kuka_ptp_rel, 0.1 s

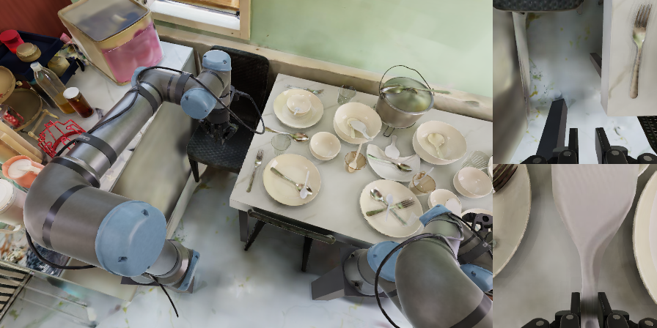R joints -144 -67 -152 -42 100 -43, 93 -660 61, 25 -4 -97, -18 -98 -1, 18. L joints -105 -88 -103 -89 91 1, 375 150 233, -14 4 -99, -27 -96 0, 19. Camera -177 30 1049, 49 2 -87, 5 -100 0

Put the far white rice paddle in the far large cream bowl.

R: PTP_REL {A1 2.94, A2 1.16, A3 2.86, A4 -4.41, A5 -1.31, A6 3.65}
R: GRIP(0.0)
L: GRIP(19.0)
